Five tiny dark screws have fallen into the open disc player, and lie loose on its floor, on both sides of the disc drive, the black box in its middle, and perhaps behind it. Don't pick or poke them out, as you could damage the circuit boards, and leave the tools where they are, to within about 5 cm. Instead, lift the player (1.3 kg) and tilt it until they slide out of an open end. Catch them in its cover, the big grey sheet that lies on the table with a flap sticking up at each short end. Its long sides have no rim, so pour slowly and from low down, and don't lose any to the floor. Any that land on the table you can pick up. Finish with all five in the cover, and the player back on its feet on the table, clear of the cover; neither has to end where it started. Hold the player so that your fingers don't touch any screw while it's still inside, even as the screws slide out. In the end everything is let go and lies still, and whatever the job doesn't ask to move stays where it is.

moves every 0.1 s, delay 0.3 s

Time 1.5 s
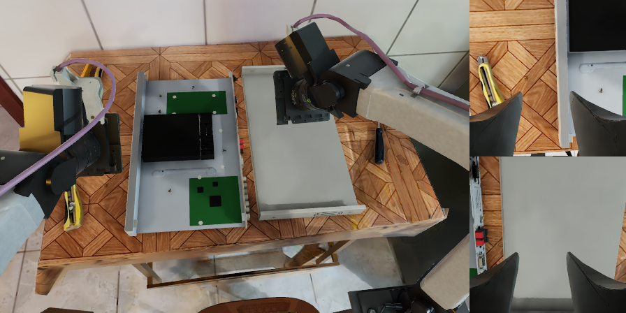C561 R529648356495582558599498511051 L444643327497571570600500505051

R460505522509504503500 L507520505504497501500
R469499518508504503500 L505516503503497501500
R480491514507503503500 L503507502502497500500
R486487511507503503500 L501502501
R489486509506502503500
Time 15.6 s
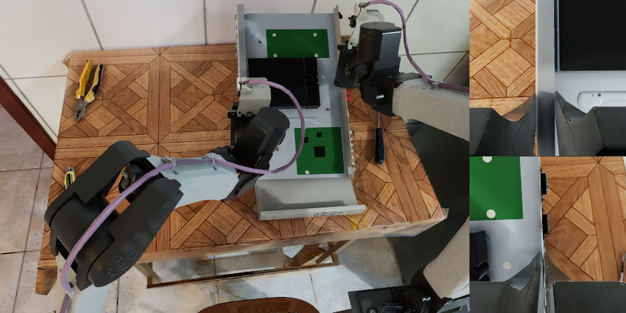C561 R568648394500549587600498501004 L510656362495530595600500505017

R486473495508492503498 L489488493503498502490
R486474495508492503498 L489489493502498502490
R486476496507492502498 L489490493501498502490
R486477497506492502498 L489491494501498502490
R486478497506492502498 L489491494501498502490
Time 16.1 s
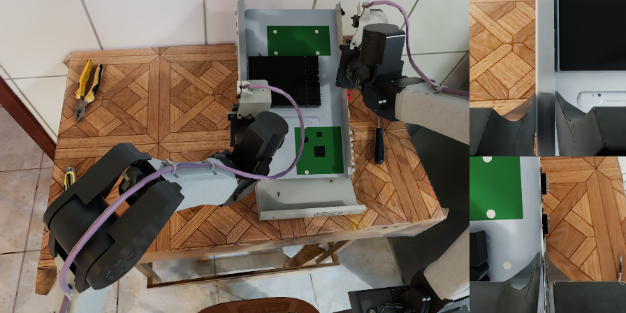C561 R568645392499545589600499501004 L510655362495526596600500505017

R486478497506492502498 L489491494501498502490
R488477497506493502498 L491492496
R491480499506494501498 L494494498
R493485500504495501498 L497500499
R495493500502496500498 L499505499
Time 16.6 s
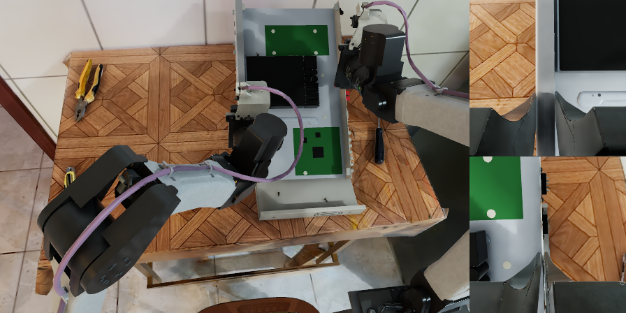C561 R566644392497544590600500503004 L508653360494525597600501506017

R496497500 L500508499
R496498500 L500508500
R497498500 L500507500
R497498500 L500507500
R497498500 L500506500
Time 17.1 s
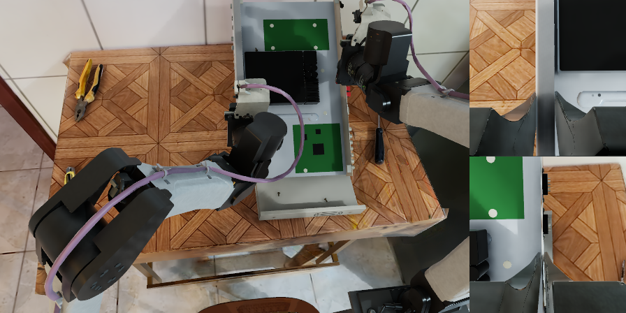C561 R565640392494541591600500506003 L508651360493523597600501507017

R497498500 L500506500
R498498500 L500506500
R498498500 L501505500
R498498500 L501505500
R498498500 L501505500
R498498500 L501505500
R498498500 L501505500
R498499500 L501505500
R498499500 L501505500
R498499500 L501504500
L501505500
L501505500
L501504500
L501504500
L501504500
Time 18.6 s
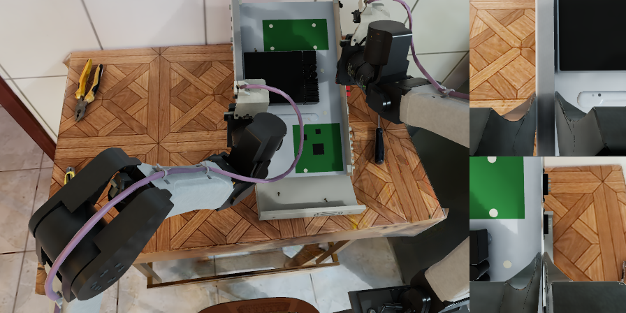C561 R565640392493541591600500507003 L508651360493524597600500508017

L501504500
L501504500
L501504500
L501503500
L500502500
L500502500
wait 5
R500501501499500501498 L500502500498500500490
R500502502497500501498 L500501500496500500490
R500507501493500501498 L501500497492500499490
R500507501490500501498 L501495496490499497490
R500504501489501502498 L502487493489497495482
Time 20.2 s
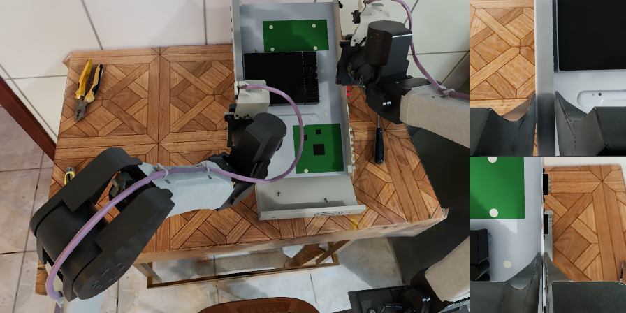C561 R565641391494542591600499507003 L508652360494525597600502506018

R500501502489501503498 L503477491490496493480
R500502498487501505497 L503472487490495493480
R501506493486501505497 L504473482489495492479
R504508487486502505497 L506475478489496492490
R505509482486502505497 L508477476490496492490
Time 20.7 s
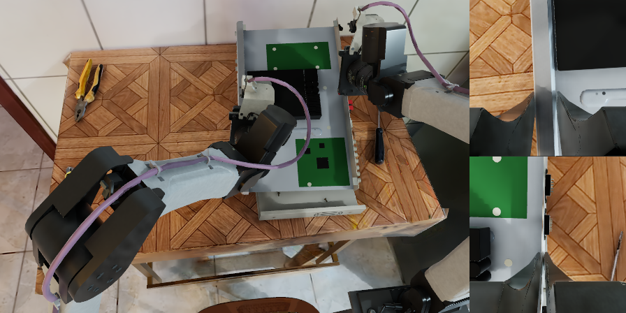C561 R567647384498560580600496506004 L509657354496548588600508501022

R507506479488503504497 L510477474493496492490
R509501476491503504497 L512476474495496492490
R511499473494504504497 L511476474498496492490
R513501468495505504497 L511478472500496492490
R513508466494505504497 L511484471499497492490
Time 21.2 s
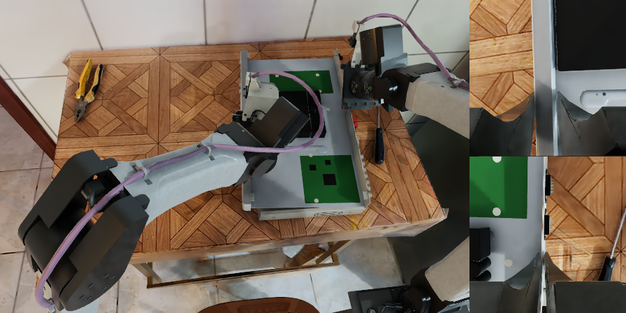C561 R570654373500577564600497504004 L511657344496568573600509497022

R512516466493504503497 L510491470498497493490
R510521469492504503497 L509495473498497493490
R508524471492503503497 L507497474497496493490
R506521478491503503497 L505495479497495493490
R504519483491502503497 L504492484497495493490
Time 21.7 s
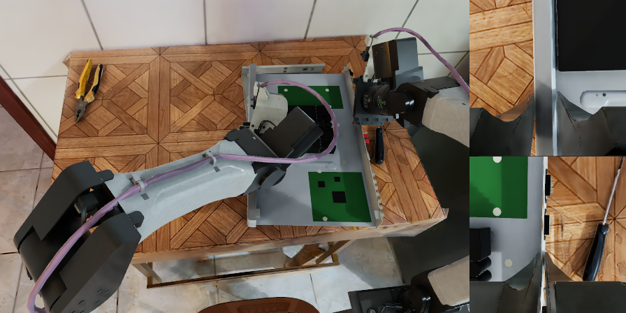C561 R575655360502580560600498499004 L514656333498573569599508494022

R503514489491502503497 L504487490497495493490
R503512492490502503497 L504483494497495493490
R503508495489502503497 L505478497496495494490
R503504501490502502497 L506475501497495493490
R502500508491501502497 L506474506498494493490
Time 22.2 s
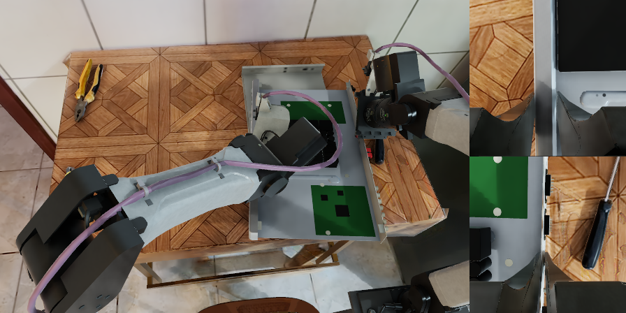C561 R576659354502584554600499498005 L515658328499578562599508492022

R501501510491501502497 L505476508498493493490
R501504508490501502497 L506476507497493494490
R501504507489501502497 L506476507496493494490
R501504507489501502497 L506476507496493493490
R500504507489500501497 L506476508497493493490
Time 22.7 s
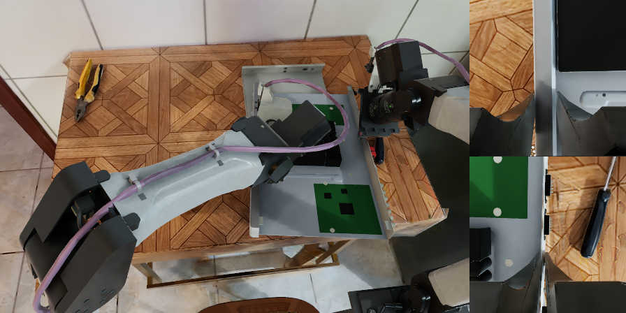C561 R576656354502588548600500497005 L515653328499582557599508491021

R500504507489500502497 L506476507497493494490
R500505506489500502497 L506475507497494494490
R500505506489501502497 L506476508497494494490
R500506506488501502497 L506476508497494494490
R500507506488500502497 L506476508497494494490
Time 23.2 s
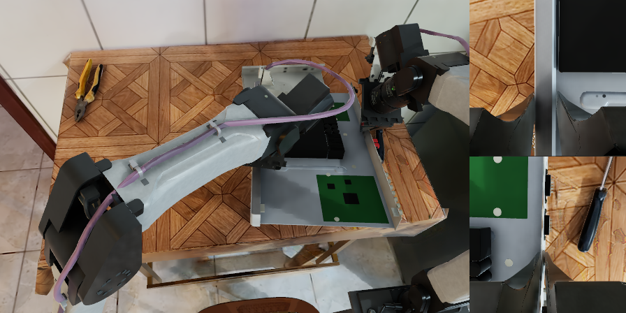C561 R576652355502591541600499497005 L515648330498587549599507491021

R499507505488500503497 L506476507497494494490
R499508504488500503497 L507477506498494494490
R499509503489500503497 L507479505498494494490
R499510503489500503497 L507480505499494494490
R499512501490500503497 L507483503500494494490
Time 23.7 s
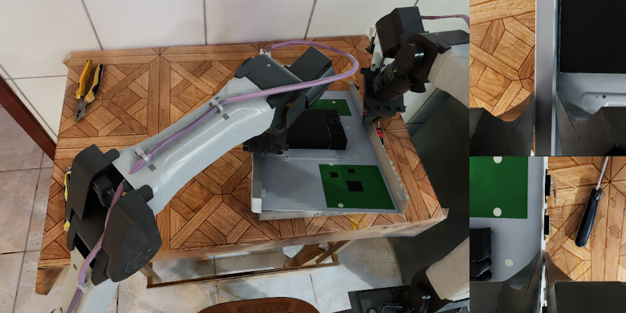C561 R576649357503594534600498496005 L515642333497591541599507491021

R498513501490500503497 L506484503500494494490
R498513500489499503497 L506483502500494494490
R497514499490499503497 L506484501500494494490
R497515499491499503497 L506486500501494494490
R498516498491499503497 L506487499502494494490
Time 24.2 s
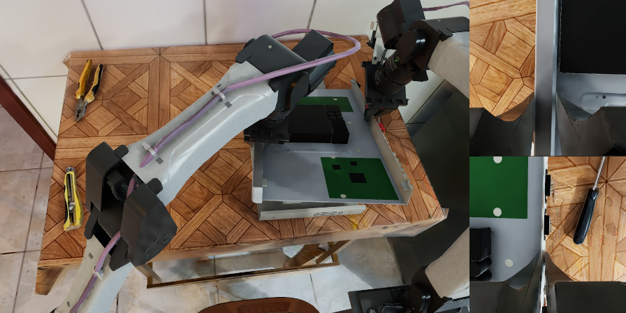C561 R577647359503595530600498495005 L515640335497593537599507491021

R497516498491499503497 L506487498502493494490
R497516498491499503497 L506487498502494494490
R497515497492500503497 L506487499503494495490
R499512496494501502497 L506488499503494495490
R500508496496501501497 L505488501504494496490
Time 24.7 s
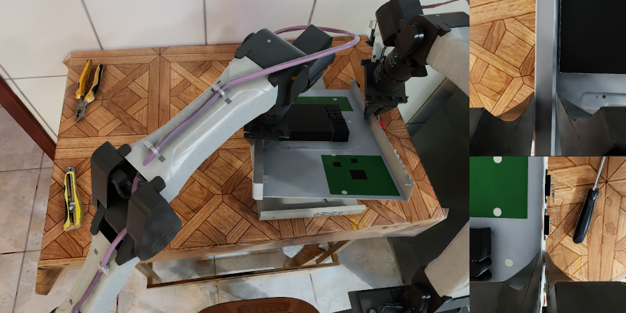C561 R577647359503596528600498496005 L515639335498594535599506491021

R501505496497501500497 L503490502503494496490
R501504497 L502490502503495497490
R500503498 L502492502503496498490
R500503499 L501494502503498498490
L501495501
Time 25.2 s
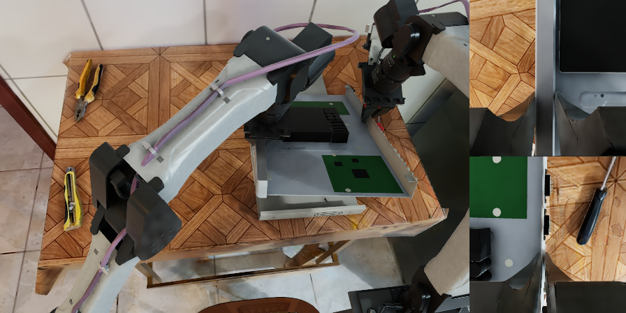C561 R576650359500597523600501497004 L516638335498594534600504494019

L501496501
L500497500
L500497500
L500497499
R498501499 L499496499
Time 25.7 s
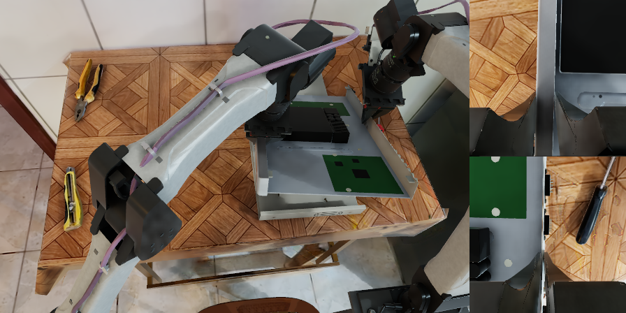C561 R577650359500598522600501497004 L516637335499593536600503496018

L499497499
L499497498
L499498498
L499499498
hold
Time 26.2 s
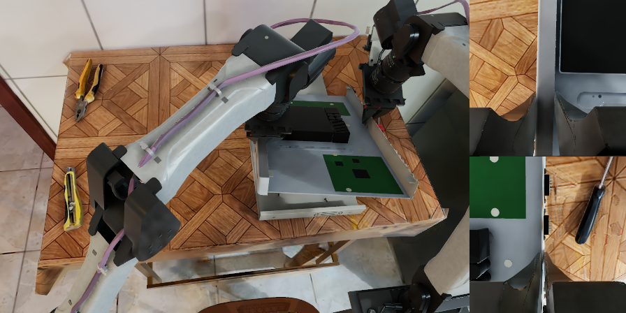C561 R577650359501597522600500496004 L516637336499593537600502497018

hold
R501501500502500500498 L499501498501500501490
R501501500504501500498 L499503498503500501490
R498502500507500499498 L497508496507500501490
R497500498510501499498 L495512494509500500490
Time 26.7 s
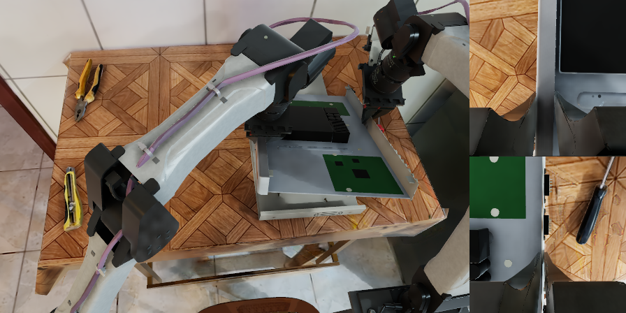C561 R577650359500597522600501496004 L516637336499593537600502497018

R489495498515501498498 L485513492513500500490
R481490499519501498498 L476514493515500501490
R471488500520501498498 L466514494516499502490
R466489501519501498498 L461513496515499502490
R475490501515501498498 L469510498511500502490
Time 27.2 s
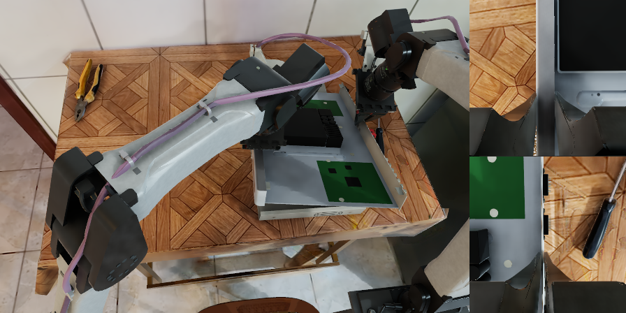C561 R573654360499595533600502498003 L514642334500587550600501498017

R474490502514502499498 L467509501509500502490
R472489503514502499498 L466509504510501502490
R470488504515502499498 L464509504510501502490
R466487505514502499498 L461505503508501503490
R466488506512502499498 L461505505507501503490
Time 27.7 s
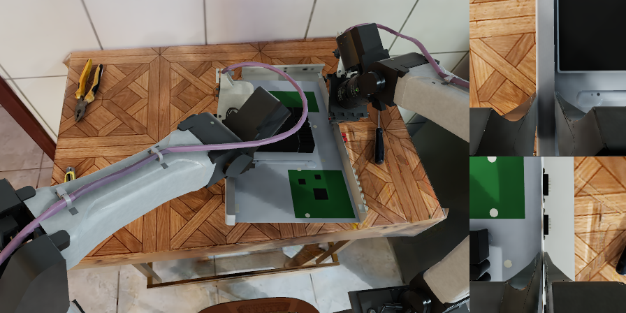C561 R557655362498586551600501502003 L499648331498574567600500502017

R463489508511502499498 L459506506506501502490
R475491510509502498498 L471505507504500502490
R473491512508501498498 L470504507
R470489515508500498498 L467502510
R462487516508500498498 L460501510502499501490
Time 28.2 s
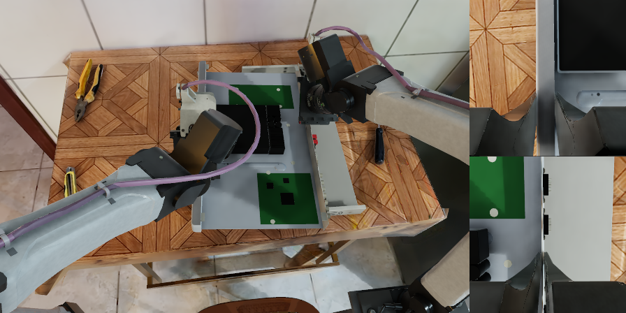C561 R543654361497581559600502503003 L484650330497567574600501502017

R473487514507501497498 L471500509
R475487514507501497498 L472501509
R473488515507501496498 L469503510501500500490
R466489515507501497498 L463502509
R463491515507501497498 L460503509500500501490
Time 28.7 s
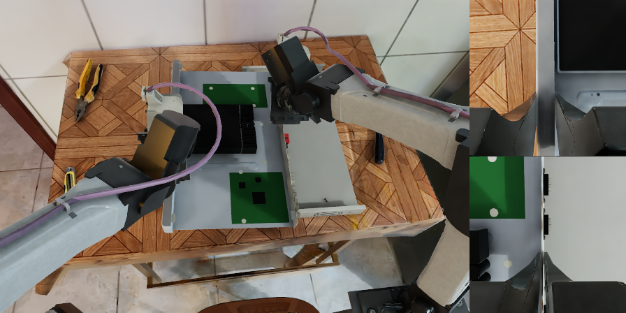C561 R529655363494580560600503505003 L471650331495566575600502505017

R463491515507501497498 L460504510501500500490
R472490515507501497498 L469503510
R474496514508502497498 L471509509
R475502514508502497498 L471515510501501500490
R479510514507502497498 L475523509
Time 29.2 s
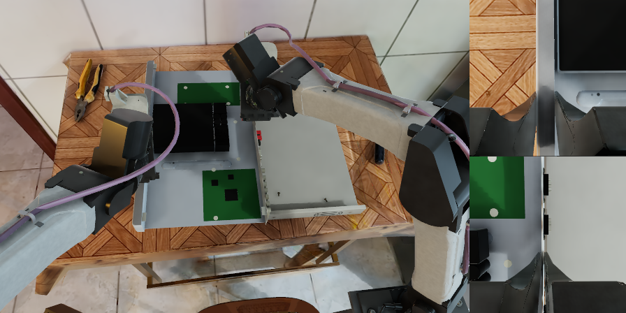C561 R511657365492580560600503509003 L454652331492566575600502508017

R487515512507502497498 L482526507
R496509511507502496498 L491521508
R502507511507503496498 L497520509
R506507510507503496498 L501520509499502498490
R508508510506503496498 L501521508499502498490
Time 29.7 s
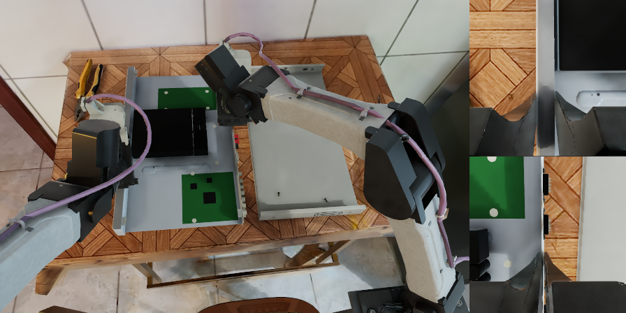C561 R501663366491579561599504510003 L445659331491565576599503510017

R509510507505503495498 L502522506498502498490
R508509506505503495498 L502522504498502497490
R508507506506503495498 L502520504498502498490
R508505506506503496498 L502518504498503498490
R509505506506503496498 L502518505499503498490
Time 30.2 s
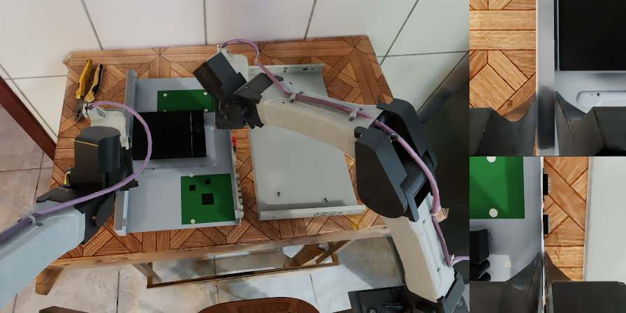C561 R500667367491578562599503510003 L445663332491563577599503510017

R509505506506503495498 L502519504499502498490
R509504505506503495498 L502517503498502498490
R509503504505503496498 L502515503497502498490
R509503504505503496498 L502514502497502498490
R509502503504503495498 L502513502497503498490
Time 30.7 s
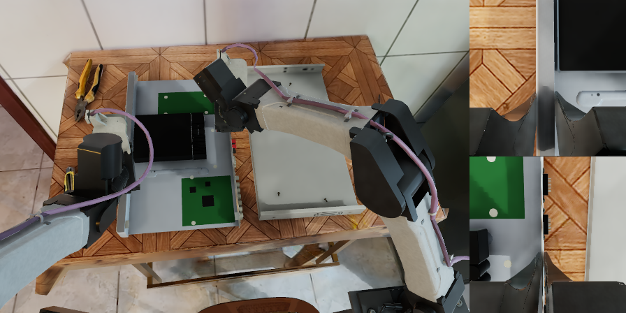C561 R500670368492577563599503510003 L445666333491562578599502510017

R510502503504503495498 L502513502496503497490
R509501503504503495498 L502513502496503497490
R509502503504502496498 L502512501496502498490
R508502502503502496498 L502510500497502499490
R507502501501502497498 L502507499497502500490
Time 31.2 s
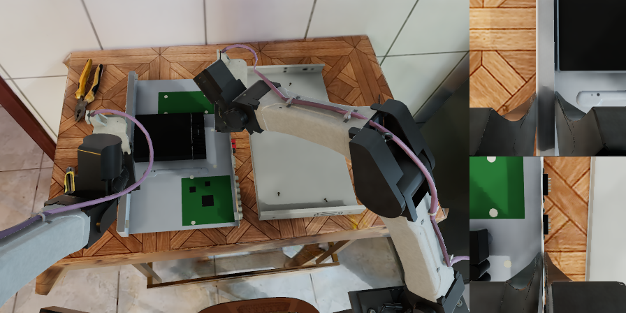C561 R500670368492576565600502509003 L444667333491561579600502510017

R506502500 L502507499497501500490
R506502501 L501507499497501500490
R506502500 L501507499
R505502500 L501507499
R504502499 L501507498
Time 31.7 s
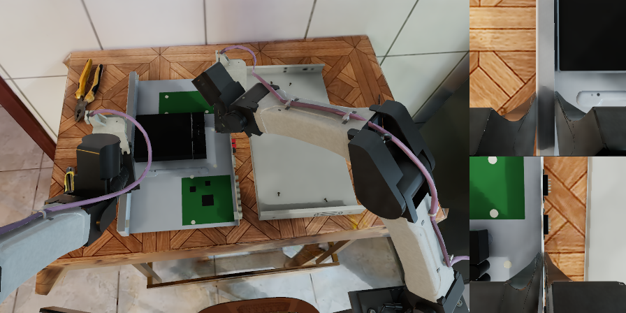C561 R501670368494574567600501509003 L444668334492561579600500509017

R503502499 L501507497
R503502499 L501507497
R502502499 L501507497
R502502499 L500507497
R502502499 L500507497
R502502499 L500507496
R502502499 L500507496
R502502499 L500507496
R502501499 L500507496
R501502499 L500506497
L500506497
R501500500500500500540 L500502497498500500534
R501499500500499500540 L500497496498500500534
R497499499499498501535 L500495497498500500527
R492499498498497503510 L501491501
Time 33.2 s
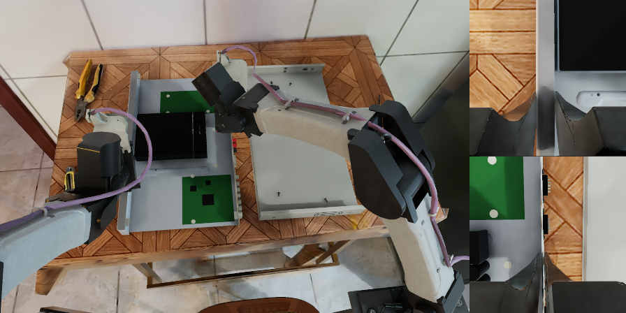C561 R502670369496574567600499507009 L445668334493562578600501509020

R491488496498496504505 L502480500
R490478495497496505500 L502469498
R490457491498496505500 L502448496505500499500
R486437492500496508500 L502430499508500498500
R489421492503496511500 L497422497509500498500
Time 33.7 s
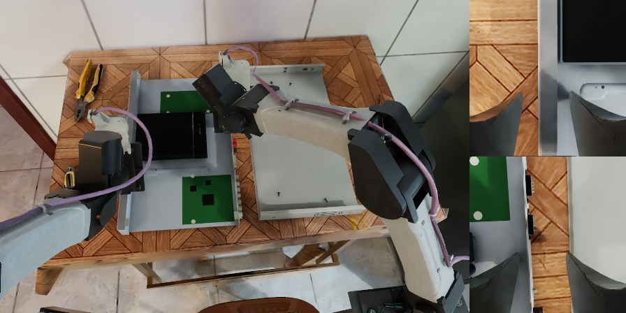C561 R505670368502573568600493504050 L444669332492567574600502509050

R486430497505497512500 L497443500509500498500
R491431495505497512500 L493449494508500499500
R494448493503497510500 L490460489504501499500
R497458489501496509500 L488458490505501499500
R492468494501496509500 L493465498507501499500
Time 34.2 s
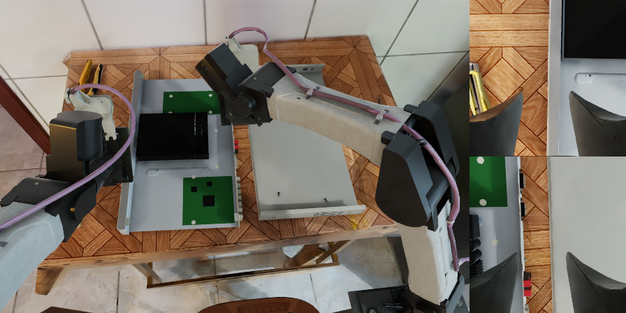C561 R509654364504575566599491504050 L443650328492566574600502509050

R490480495500496508500 L499477500506502499500
R488491497498496507500 L501486500504502500500
R488494497498496506500 L500488499504501500500
R487494497498496506500 L500488500504500500500
R487494497498496507500 L500487500504500499500
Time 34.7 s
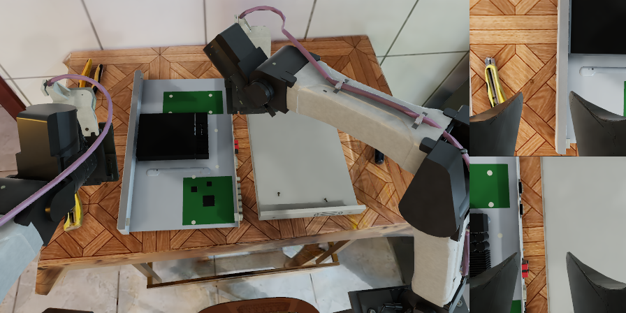C561 R512642362502573569600494504050 L440641325493566575600501509050

R487494498498496507500 L500489500503500499500
R488493498499497506500 L500492500
R491493500500497505500 L500496500
R493492501501498504500
R496493501
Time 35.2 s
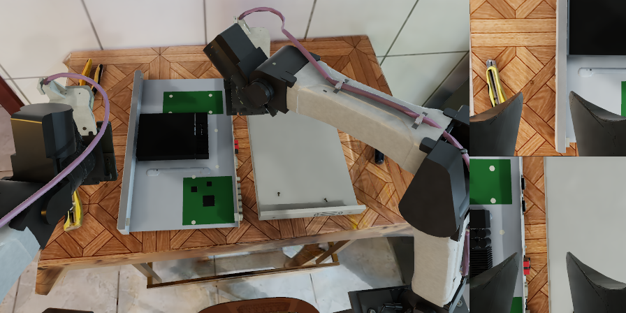C561 R511643361500574567600495506050 L440639325493564577600500508050

R499494501
R500496501
hold
hold
hold
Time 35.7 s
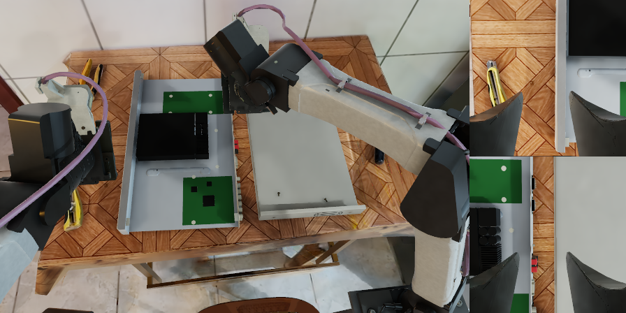C561 R509641361495574567600499508050 L440638325494564577600500508050

hold
hold
hold
hold
hold
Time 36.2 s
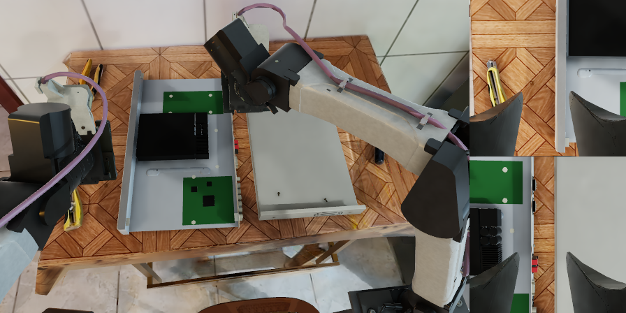C561 R509641361495574567600499508050 L440638325494564577600500508050

hold
hold
hold
hold
hold
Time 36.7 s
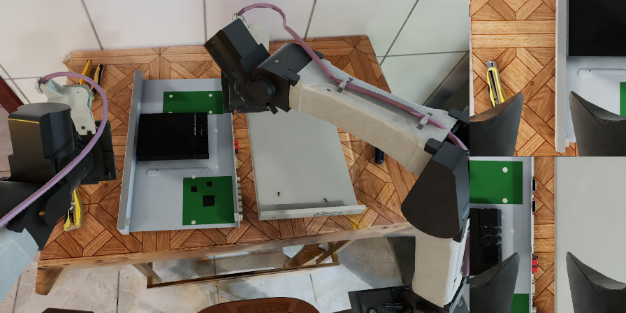C561 R509641361495574567600499508050 L440638325494564577600500508050

hold
hold
hold
hold
hold
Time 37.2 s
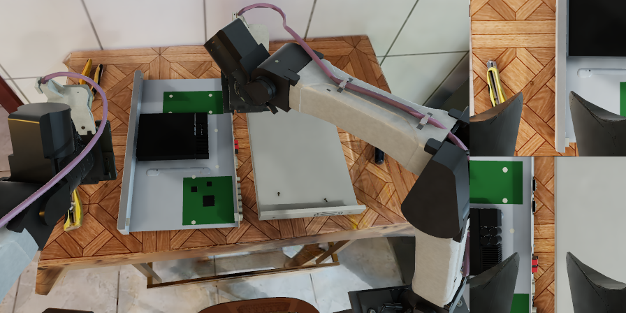C561 R509641361495574567600499508050 L440638325494564577600500508050

done
